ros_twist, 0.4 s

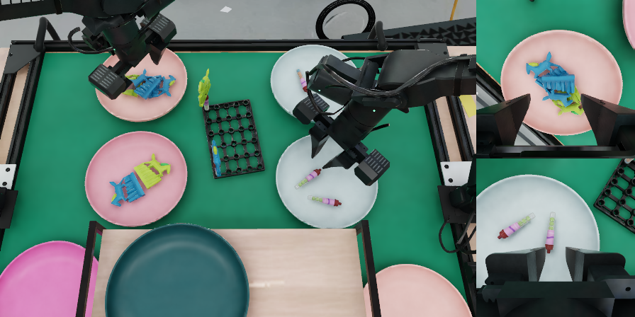R 69 -175 61, -17 31 -94, 74 67 8, 24. L 258 174 73, 10 -3 -99, -78 61 -10, 67. Camera -220 -14 749, 39 -1 -92, -1 -100 0

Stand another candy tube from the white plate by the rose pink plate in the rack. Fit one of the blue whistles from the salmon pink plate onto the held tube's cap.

right_twist: {linear: {x: -0.011, y: -0.003, z: -0.012}, angular: {x: -0.04, y: 0.14, z: -0.13}}
right_gripper: {position: 0.024}
left_twist: {linear: {x: -0.001, y: 0.001, z: -0.012}, angular: {x: 0.03, y: 0.13, z: 0.13}}
left_gripper: {position: 0.068}
